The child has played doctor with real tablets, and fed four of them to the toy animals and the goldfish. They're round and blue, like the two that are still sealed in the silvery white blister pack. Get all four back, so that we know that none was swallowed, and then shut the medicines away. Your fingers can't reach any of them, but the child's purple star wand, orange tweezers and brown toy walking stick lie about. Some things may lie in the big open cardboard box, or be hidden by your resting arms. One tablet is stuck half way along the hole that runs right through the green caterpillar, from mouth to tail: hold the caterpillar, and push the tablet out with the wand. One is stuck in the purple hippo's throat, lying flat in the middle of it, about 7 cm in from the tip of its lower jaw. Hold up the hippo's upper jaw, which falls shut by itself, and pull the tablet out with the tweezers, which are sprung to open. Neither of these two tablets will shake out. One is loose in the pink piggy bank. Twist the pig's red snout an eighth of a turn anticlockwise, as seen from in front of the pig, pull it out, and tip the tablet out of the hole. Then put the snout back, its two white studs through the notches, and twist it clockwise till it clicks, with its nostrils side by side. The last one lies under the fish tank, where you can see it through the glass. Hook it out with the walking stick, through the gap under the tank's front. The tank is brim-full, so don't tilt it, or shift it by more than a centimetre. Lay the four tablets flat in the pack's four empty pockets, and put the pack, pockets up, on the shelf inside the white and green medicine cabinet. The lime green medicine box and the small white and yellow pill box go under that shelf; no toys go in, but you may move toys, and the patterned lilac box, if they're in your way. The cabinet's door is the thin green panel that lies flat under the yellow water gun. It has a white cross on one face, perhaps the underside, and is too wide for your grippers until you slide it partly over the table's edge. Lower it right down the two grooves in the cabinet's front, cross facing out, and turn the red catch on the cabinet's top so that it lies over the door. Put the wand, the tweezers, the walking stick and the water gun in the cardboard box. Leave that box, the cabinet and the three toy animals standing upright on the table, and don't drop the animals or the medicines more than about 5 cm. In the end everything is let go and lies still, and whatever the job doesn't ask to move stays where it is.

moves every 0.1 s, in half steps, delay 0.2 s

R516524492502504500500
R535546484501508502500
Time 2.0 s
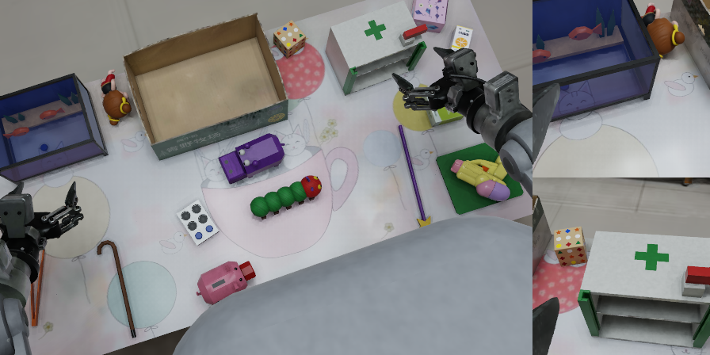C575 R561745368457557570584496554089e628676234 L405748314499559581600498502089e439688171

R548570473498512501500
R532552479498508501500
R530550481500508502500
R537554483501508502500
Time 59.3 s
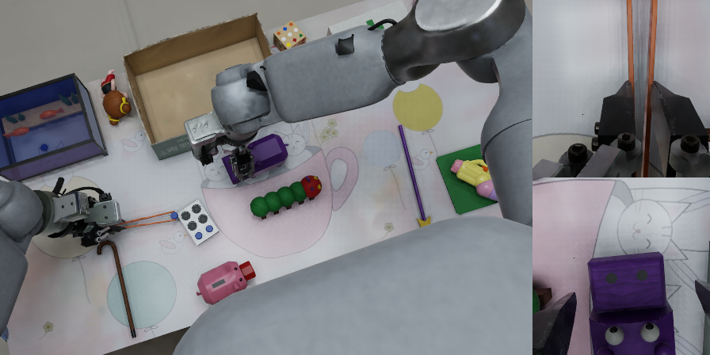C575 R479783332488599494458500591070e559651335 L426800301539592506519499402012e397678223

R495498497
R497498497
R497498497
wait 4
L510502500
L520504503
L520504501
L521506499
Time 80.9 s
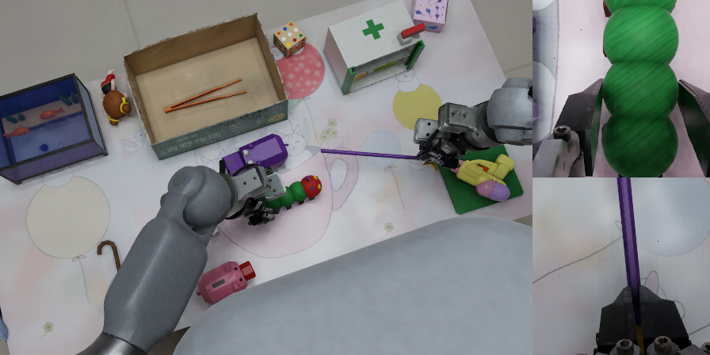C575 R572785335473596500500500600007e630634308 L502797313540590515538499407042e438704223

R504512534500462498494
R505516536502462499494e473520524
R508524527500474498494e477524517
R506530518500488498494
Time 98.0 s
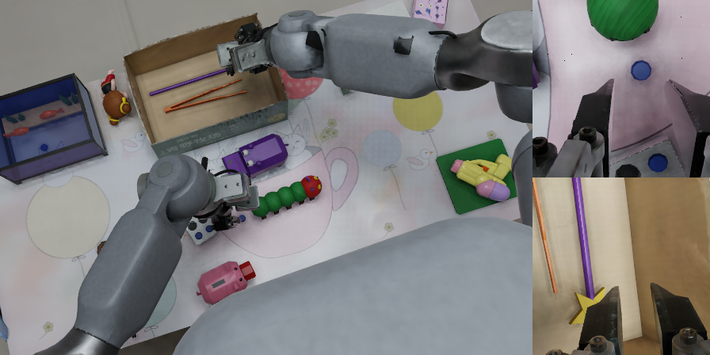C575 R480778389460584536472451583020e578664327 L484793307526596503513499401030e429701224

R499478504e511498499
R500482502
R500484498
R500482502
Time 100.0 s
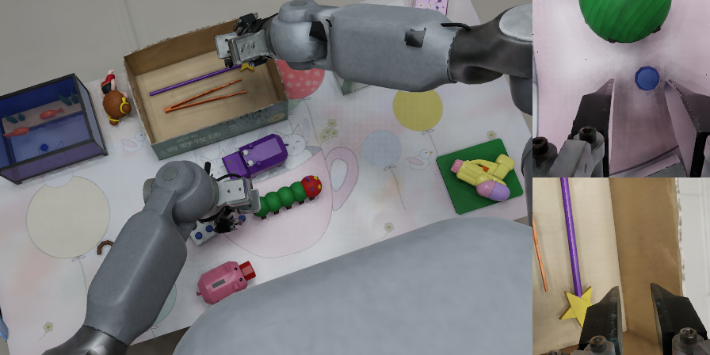C575 R479771389460584536472451583020e581661328 L484803307526596504513500401030e432702225

L507506496498500500486
L507504496498500500473
L505502495498500500480
L505502497500500500487
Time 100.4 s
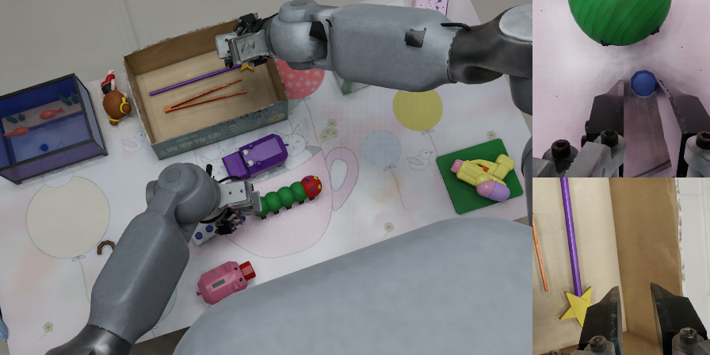C575 R479771389460584536472451583020e581661328 L485804306526597503513500401017e433702225

L504502499500500500487
L505502497500500500487
L505476495
L505452495
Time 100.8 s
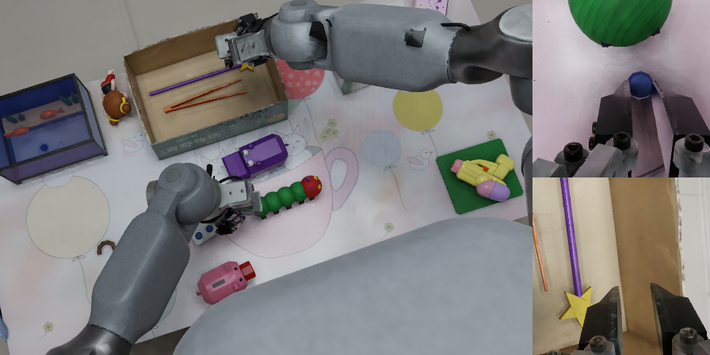C575 R479771389460584536472451583020e581661328 L485804306526597503514500401014e432702225

L504462499
L504486501
hold
L499502496
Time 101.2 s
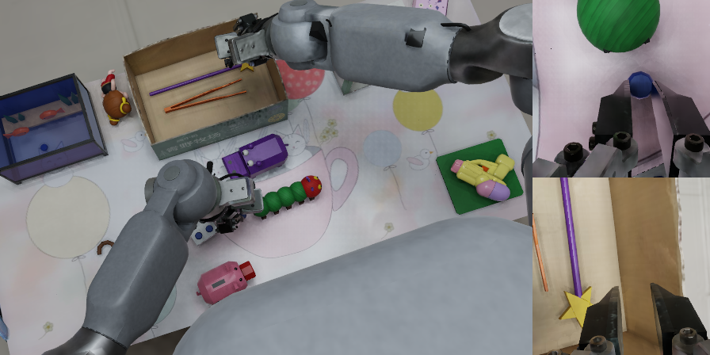C575 R479771389460584536472451583020e581661328 L486798306526596503513500401014e430702224

L499502496
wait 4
L472494503
L444486511
L441486514
L446482519
L451482515
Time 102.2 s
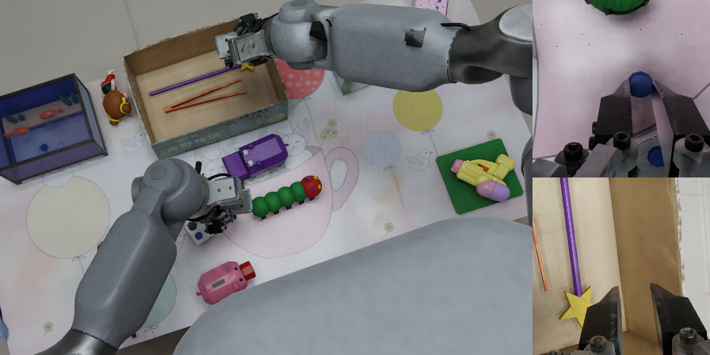C575 R479771389460584536472451583020e581661328 L477797307525597503514499401014e427700224

L444482519
L468488513
L479490511
L477490509
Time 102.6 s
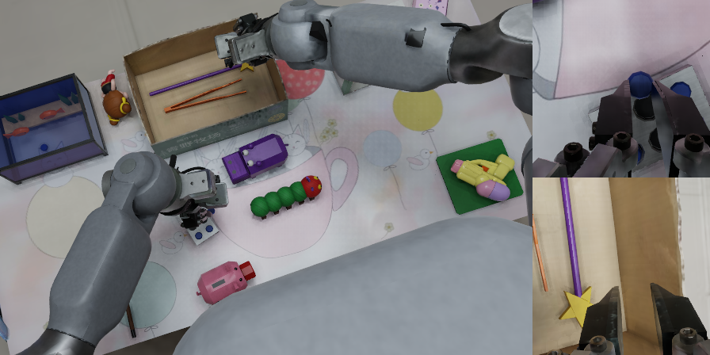C575 R479771389460584536472451583020e581661328 L468794309525597503514499401014e423698224

L470490511
L477492509e479488509
L484494506e479488509
L482496506
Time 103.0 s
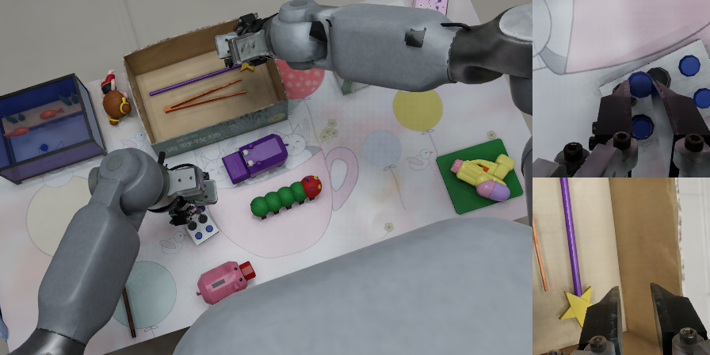C575 R479771389460584536472451583020e581661328 L465793309526596503514499401014e421697224

L486496507
L486496507
L484496506
L490496506
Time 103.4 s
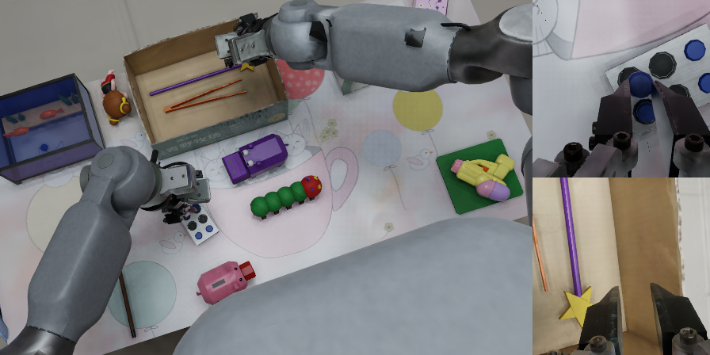C575 R479771389460584536472451583020e581661328 L462792310526597503513499401014e418695225

L495498503
hold
hold
L501498504
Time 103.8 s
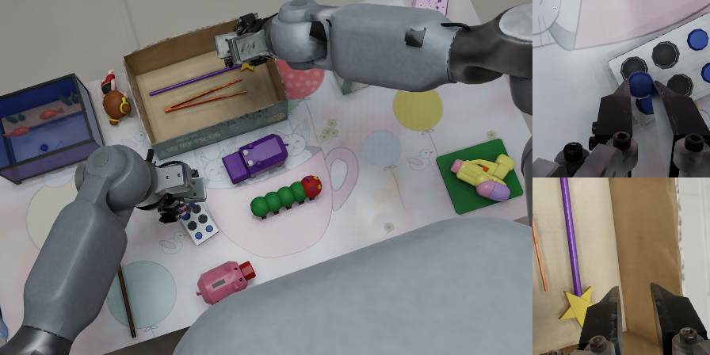C575 R479771389460584536472451583020e581661328 L460792310526597503513499401014e417695225

L501498504
L501498504
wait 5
L504528499
L506554500
L506556493
L502544490
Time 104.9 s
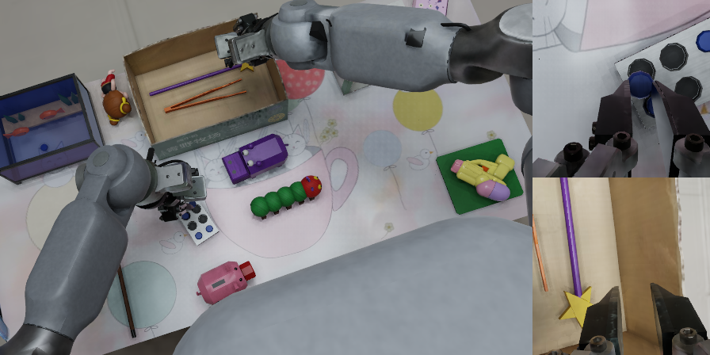C575 R479771389460584536472451583020e581661328 L460794311526596504513500401014e418696226

L502522492498500500514
L501510494498500500509
L501502496498500500507
hold
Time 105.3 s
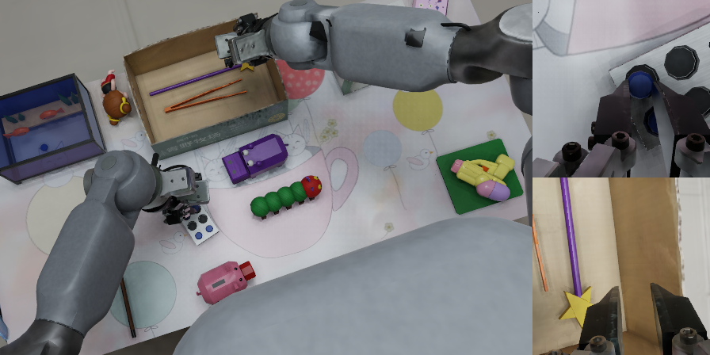C575 R479771389460584536472451583020e581661328 L461801311526596503514499401021e421697227

hold
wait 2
L498474500
L496446499
L491430504
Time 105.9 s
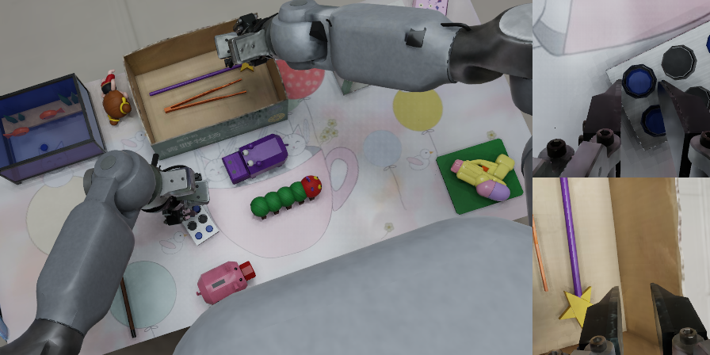C575 R479771389460584536472451583020e581661328 L461800310527596502514498401022e420696227

L491428504
L495456505
L497482505
hold
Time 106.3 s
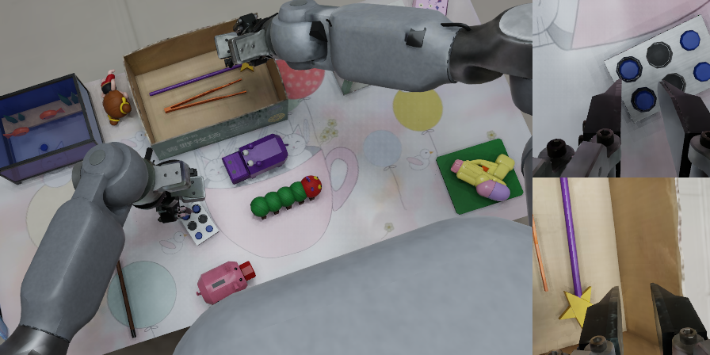C575 R479771389460584536472451583020e581661328 L460788310527596502513499401022e416695225

L496500499
L496502499
L496500499
L496500499
L496500499
L496500499
L496500499
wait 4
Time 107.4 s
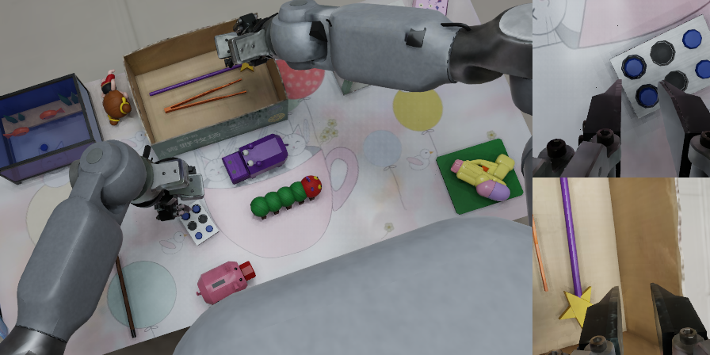C575 R479771389460584536472451583020e582661328 L460788310527596502514499401022e416694224

R503498470493498502500 L505490481504496493514
R509498440488496507500 L509480463506492485514
R511498424485494509500 L508480451504492483511
R512502420485494509509 L514480454504492483518
R508500418485494509509 L514480454507492481516
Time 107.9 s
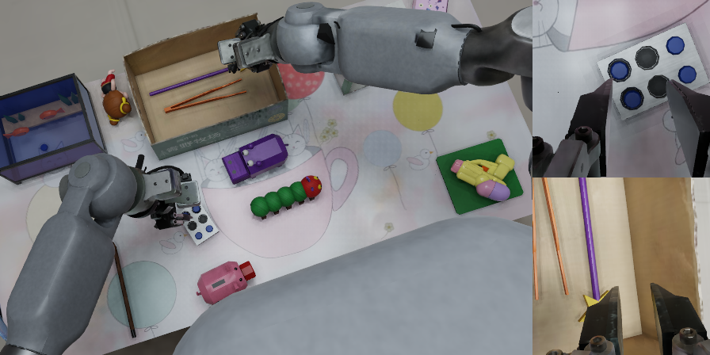C575 R481770381456585530471455585020e586661327 L461785305534594506518500402034e414692216

R510500420485494509507 L512482453504492483512
R510502420485492509507 L510488451504490483519
R512502420485494509505 L514488454507490481516
R512502420484494508500e539510475 L511494449504492483511
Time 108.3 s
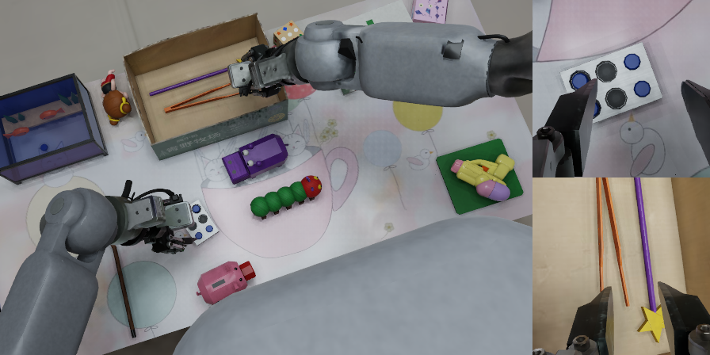C575 R482770368451584521470461587029e594661324 L463781298544589512524501403051e412690204

R510504418483494510506e538512472 L510496451504492483518
R509504422485494511505 L512500451505490481515
R511508422485494509500 L511504449504490483511
R512508420485496509506 L509510447504490483507
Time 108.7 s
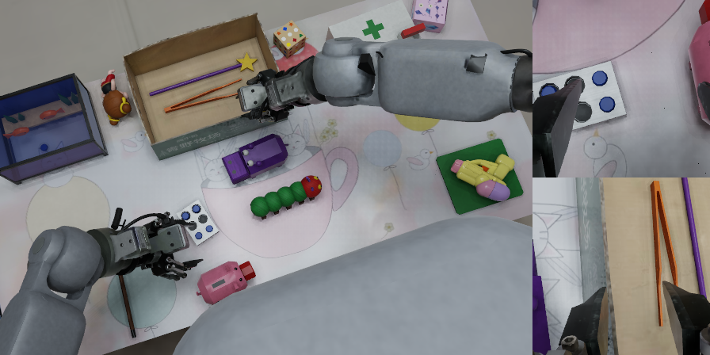C575 R485770352444582509468469590037e601662320 L466779288556580520531502405074e412685191

R515510417484494508506 L510512445503490480500
R514512419486494507500 L508516442503490480500
R514514421486494507506 L508520442505490481500
R513516417484494508505e522516470 L509524440503488480500
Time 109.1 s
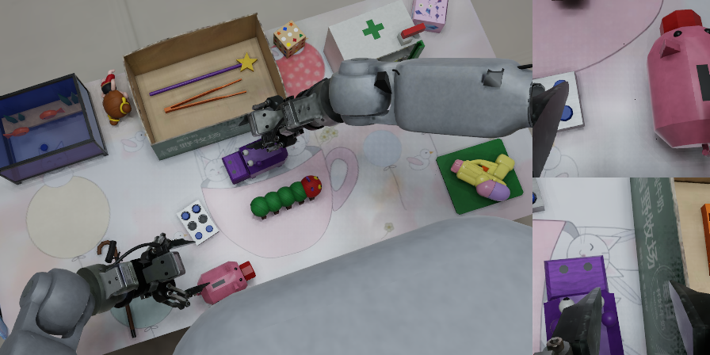C575 R487771338439579499467475591043e606663316 L469780279565571528538501407081e414681181

R516518419484494508500e522518470 L509526440503488480500
R513518423485496509500 L505518464501494488500
R511518422485496509500 L502512482
R512518420486494507500
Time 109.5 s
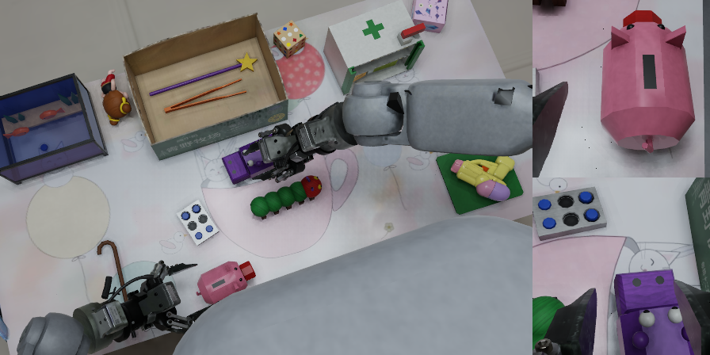C575 R489774323434574489464482592047e610665312 L470784269571562534544499410081e416679175

R516522421486494507500
R516524421484494506500
R519526424484496506500
R517526424486496507500e507524473
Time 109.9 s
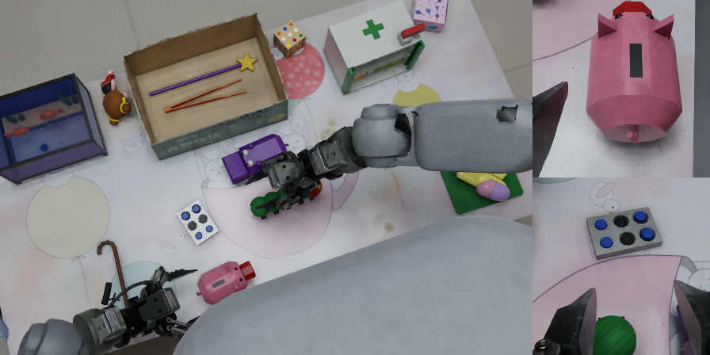C575 R490777309430568479461488591047e612667308 L470784269571561534544499410081e416679175

R514526421486494507500
R510524428486494507500
R505516456491498504500
R508516461491498502500
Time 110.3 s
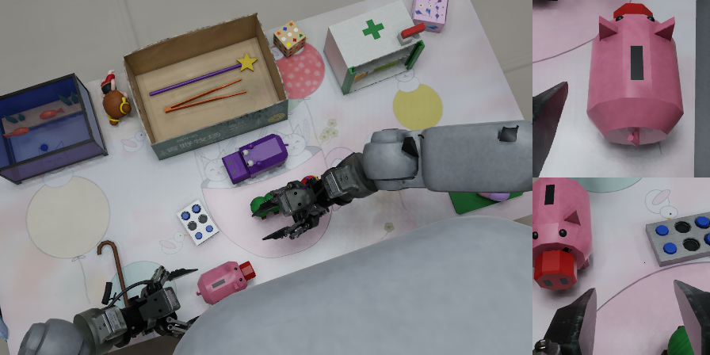C575 R493781295427562471458494591047e613671304 L470784269571561534544499410081e416679175

R506512460493498504500
R508514459493498502500
R507514465494498500500
R503510472493498502500
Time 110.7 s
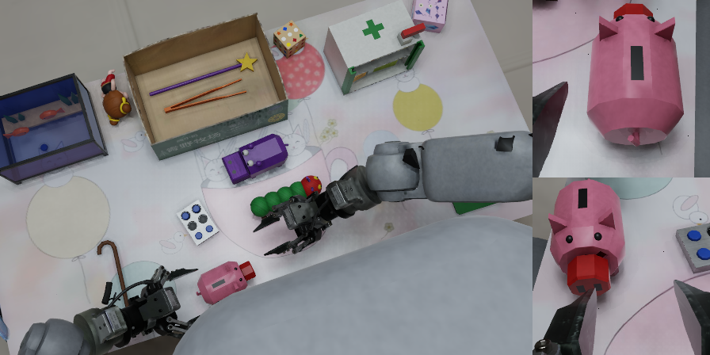C575 R494783289426559467457497590047e612673303 L470784269571561534544499410081e416679175

R502508476
R505508479
R503506478496498501500
R501506478
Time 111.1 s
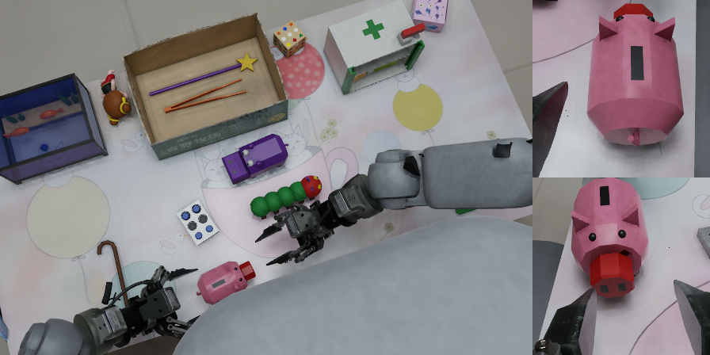C575 R495785285426558465457499590047e611674302 L470784269571561534544499410081e416679175

R503508480496498501500
R502504484
R502502490e502506490
R500500492e502506490
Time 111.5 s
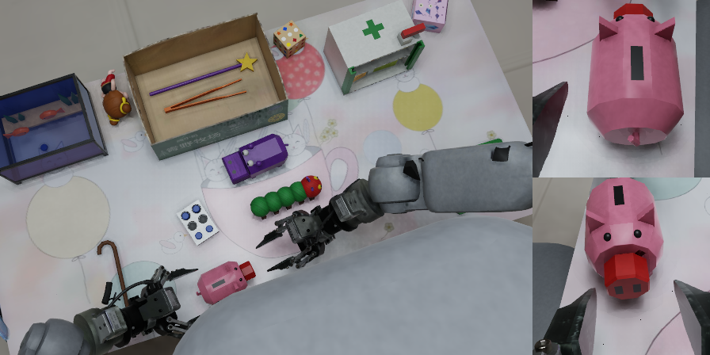C575 R495785283426556463455500589047e611675301 L470784269571561534544499410081e416679175

R499500496
hold
hold
hold
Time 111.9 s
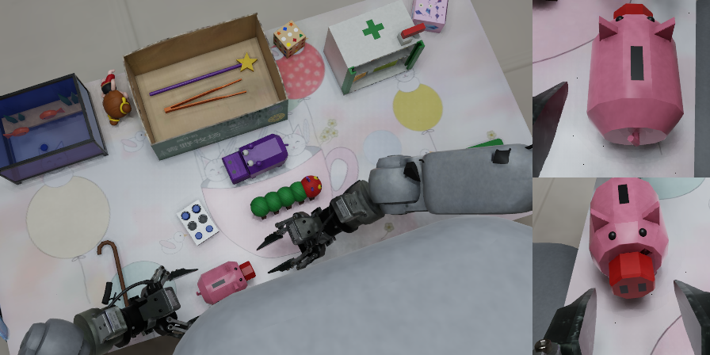C575 R495785282426556463455501589047e611676300 L470784269571561534544499410081e417680175

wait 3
R485514492 L511518507
R474526487 L520532511
R474528487 L520530509
R484524490 L513526505
R488522491 L511524507
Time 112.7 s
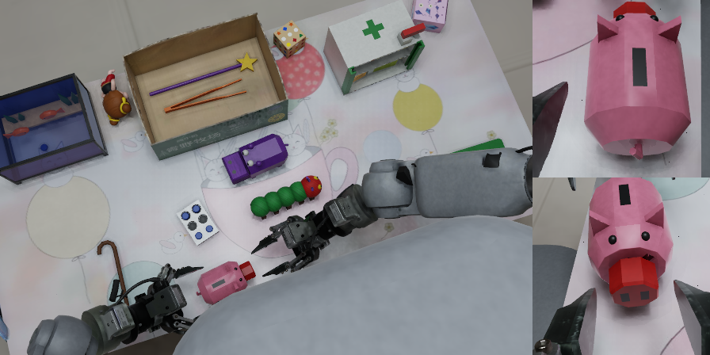C575 R491788280426556462455501589047e608679299 L473788271572561534544499410081e419682177

R488520491 L511520505
R489516493502500500500 L507516504
R493516494 L505514503
R494514492 L507514504
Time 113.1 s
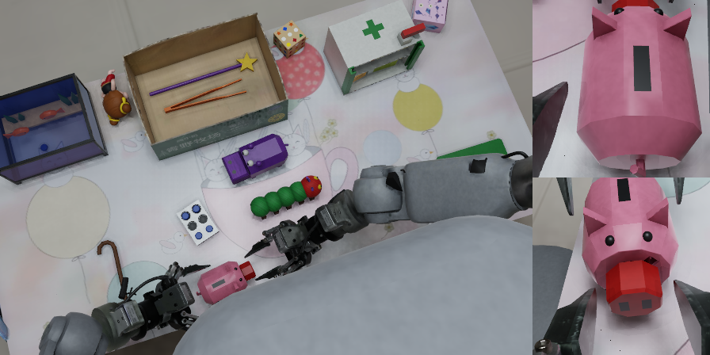C575 R488792279426556463455500589047e605682299 L475792272572561534544499410081e421685179

R494514492 L507514504
R493512494 L507514504
R495510495 L503510503
R499506498500500500460 L502504500500500500460
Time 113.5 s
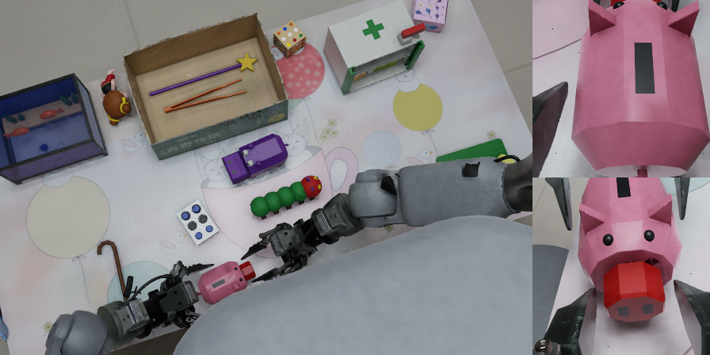C575 R487794278426556463455500589047e603683298 L477795272572561534544499410081e423687180

R500504498500500500460 L498502500500500500460
R502504499500500500463 L498500500500500500460
R502504499500502500467 L498500500500500502460
R502504499500502500467 L498500500500500502460
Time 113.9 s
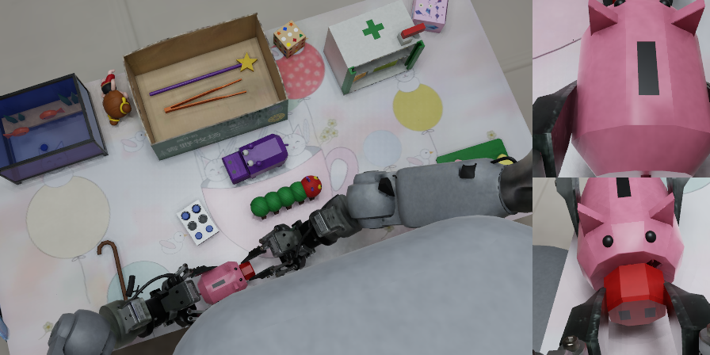C575 R486794278426556463455500589034e602684298 L477795273572561534544499410066e423687181

R502504499500500500467 L498500500500500500460
R502504499
R502504499
R502504499
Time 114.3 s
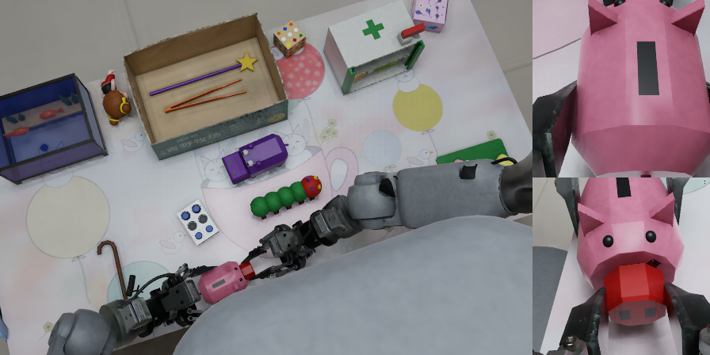C575 R486794278425555463456499590034e603684298 L477795273572561534543499410067e423687181

R502504500
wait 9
R502502500512500503490 L500498500
R502500500522500510490
R504498499526502513490 L502496499
R504498499526502513490 L504494499
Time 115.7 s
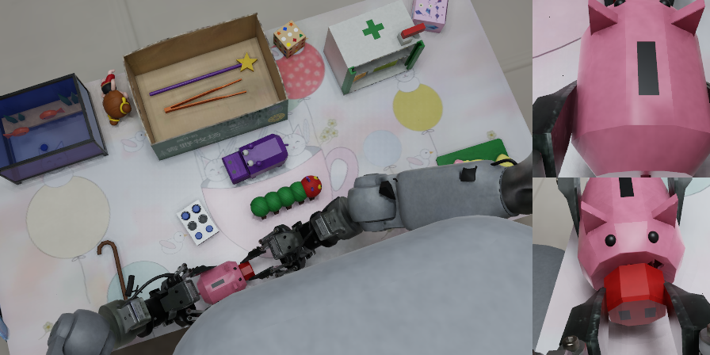C575 R486794278424555466455493589034e603684297 L477795273571561534544499410067e423687181

R505496497528502513490 L504494499
R504496499528502513490 L502494499
R505496497526500513490 L502494499
R504498499526500513490 L502494499
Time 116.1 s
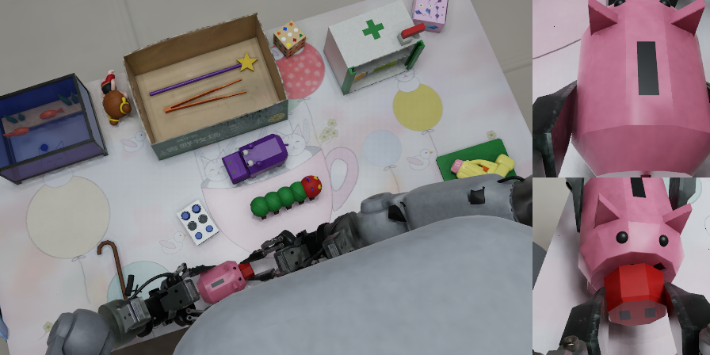C575 R486794278418553478458470586034e606684294 L477795273571561534544499410067e423687181

R504498499526502513490 L502492499
R504498499526502513490 L502492499
R504498499526500513490 L502494499
R504500501528500513490 L502494499
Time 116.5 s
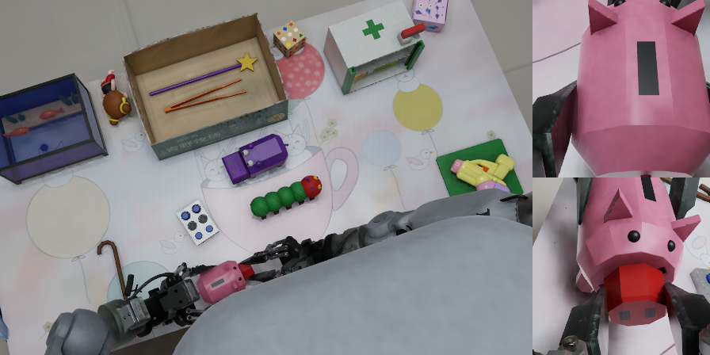C575 R486792278413547489462448576034e608685290 L477793273571561534544499410067e422687180

R502500500528502513490e501514469 L500494498
R502500499526502513490e500516469 L500496498
R502500500513502507490 L502496500
L502496500
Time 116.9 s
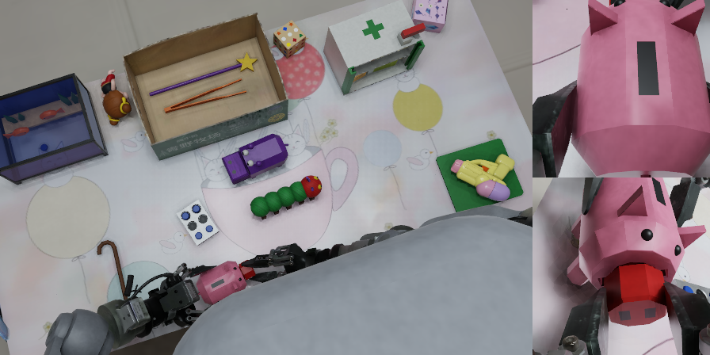C575 R486792278408540498468430564034e608687287 L477793272572561533543499410067e422686180

R499500504 L501496502
R499500504 L501496502
R499500504 L501496502
R499500504 L501496502
R499500504 L501496502
R501500504 L503496503
L503498503
L504498501
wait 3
R507500506
R515500508
R513500507
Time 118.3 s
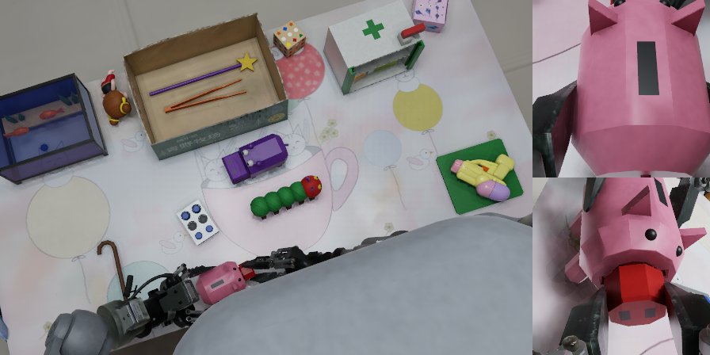C575 R486792278408539499469429563034e608688285 L477793272571561534544499410067e422686180

R513502507
R513502507
R513502507
R515500508
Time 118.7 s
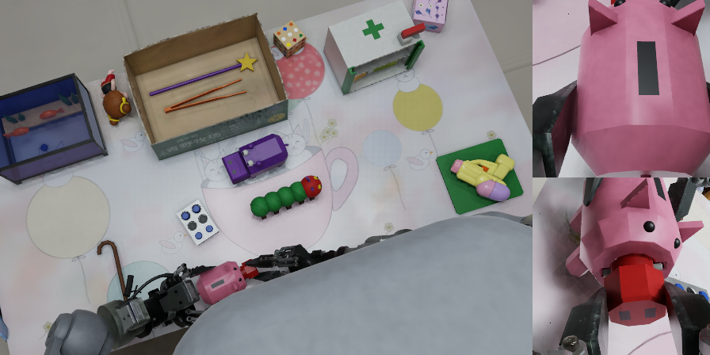C575 R489792279408539499469429564034e609687285 L477793272571561534544499410067e422686180

R516500508
R511498505
R501496502
R498496500
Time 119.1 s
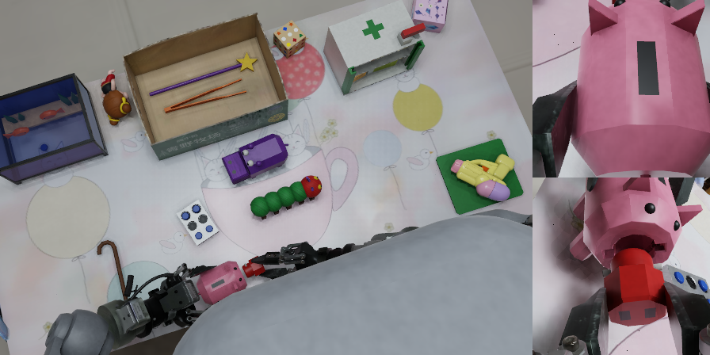C575 R492792280408540499469429564034e610686285 L477792273572561534544499410066e422686180

R498496500
R498496500
R498496500
R498496500
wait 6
R528500511
R553500526
R564504533
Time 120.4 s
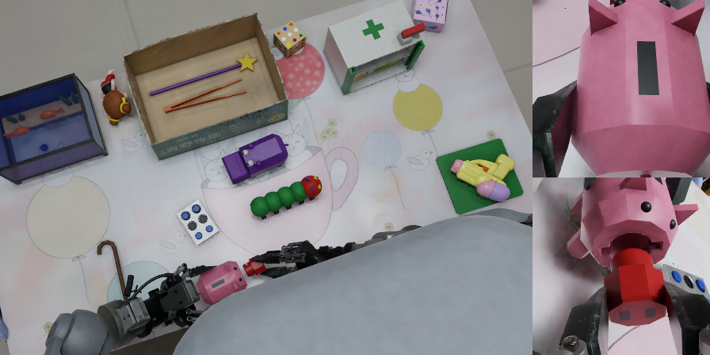C575 R492791281408539499469429563034e611685286 L477792273572561534544499410066e422686180

R566506533 L505498503495500511490
R566504531 L511498507490500522490
R564506533 L520486511493502521490
R538506520 L524484512490502524490
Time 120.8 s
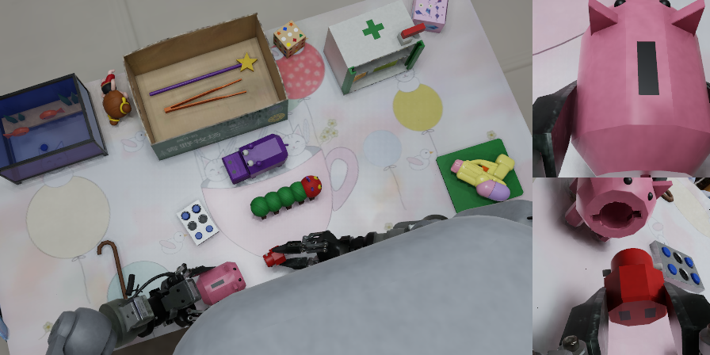C575 R505791287408538498470429564034e615681287 L477794273566569531544498410066e422686179

R513504507 L524486512486502532490
L531480516488502532490
L532480520488502530490
L524486518489502526490
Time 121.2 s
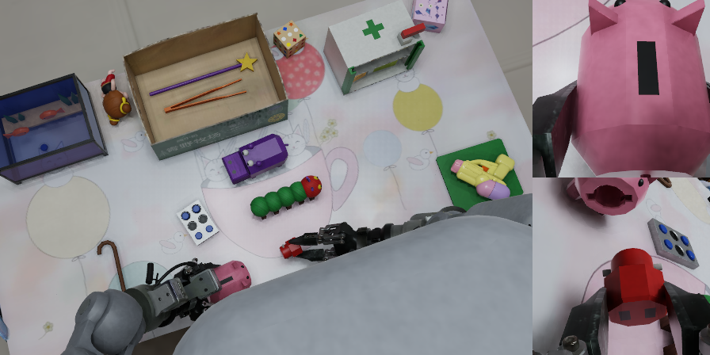C575 R509791289408539499469429563034e617679288 L480793273549584522544498410066e424687180

L522488518490502524490
L516492512490500524490
L517492513490500524490e539532533
L517494513490502524490e552536532
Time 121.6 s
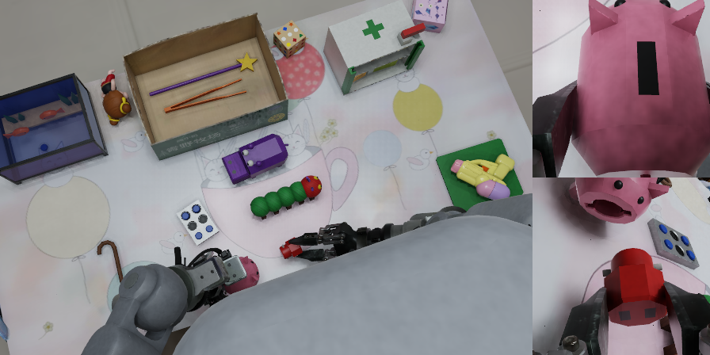C575 R509791289408539499469429563034e617679288 L483792275531594514544498410066e429693186

L521494514490500522490
L512496511495500513490
L508498502e536508495
L491504496e510500492
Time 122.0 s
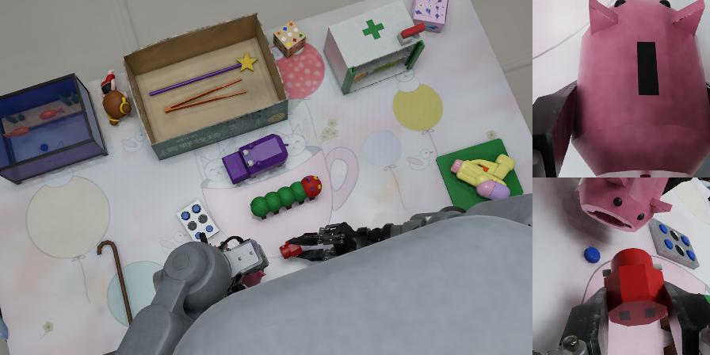C575 R509791289408539499469429563034e617679288 L487790277517598507543499410066e439699190

hold
L495500497507500487490
L489500495513500474490
L472504489513498474490e507472438
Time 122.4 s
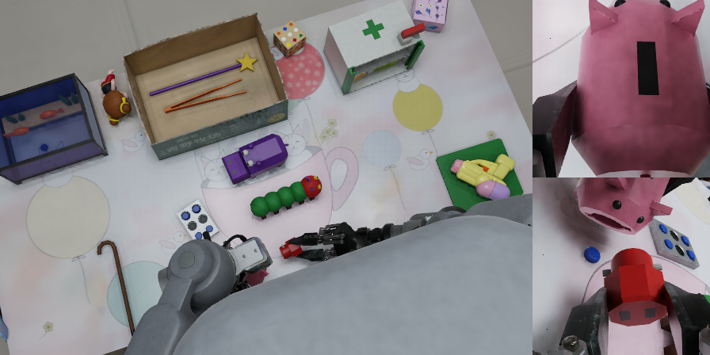C575 R509791289408539499469429563034e617679288 L488790278521597509543499410066e442698187

L471504493513498474490e509476447
L478504490514496470490
L472506489513498472490
Re495498511 L467510485513498474490
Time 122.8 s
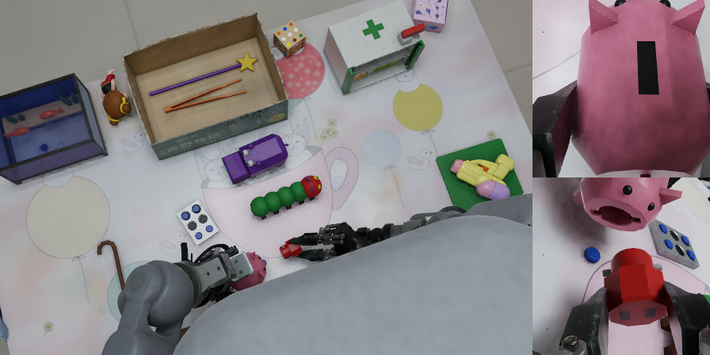C575 R509791289408539499469429563034e617679288 L486790277542589519543499410066e442694179

Re495498511 L470510486513498472490
L471514484510498476490
L471514484507498479490
L478510490506498483490
